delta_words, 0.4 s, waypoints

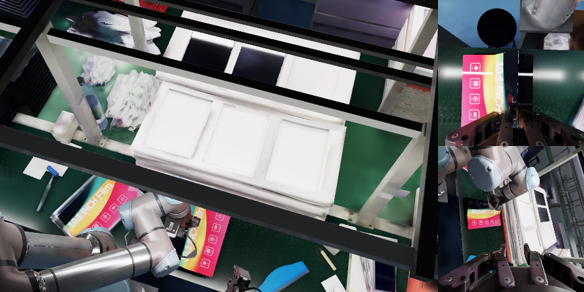R 40 1084 204, 9 67 74, 37 -71 60, 39. L -122 1395 431, 0 100 -1, -96 0 29, 9. Camera 1493, 0 89 46, 100 0 0

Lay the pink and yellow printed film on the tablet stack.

R right 0 tipaway 0 close 1 L left 50 down 54 away 14 tipaway 0 close 9
